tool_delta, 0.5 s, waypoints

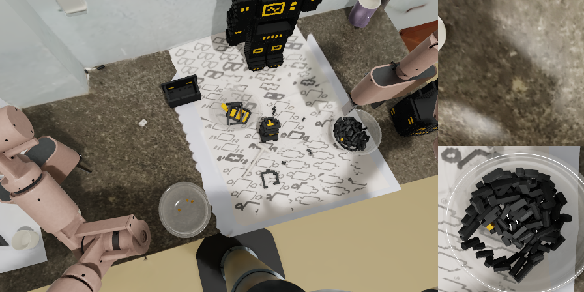R 401 698 333, -3 100 2, 97 2 24, 82. L -385 712 118, 2 100 0, 56 -1 83, 82. Camera 833, 0 96 30, 100 0 0

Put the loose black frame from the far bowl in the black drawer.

R528456510507500483500
